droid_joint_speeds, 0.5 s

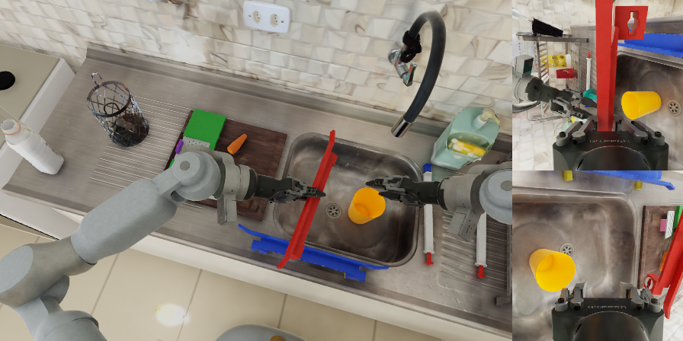R joints 56 49 -110 92 -10 36 -10, 545 -104 241, 20 60 -77, 3 79 62, 53. L joints 26 -27 13 -111 16 -34 35, 468 35 293, 25 -86 -44, -7 43 -90, 22. Camera 173 102 1025, 40 11 -91, 27 -96 0

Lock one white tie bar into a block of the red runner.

[0.00, 0.10, -0.10, -0.15, -0.27, 0.12, -0.11, 0.47, 0.17, -0.08, 0.01, -0.36, 0.23, 0.66, -0.14, 1.00]
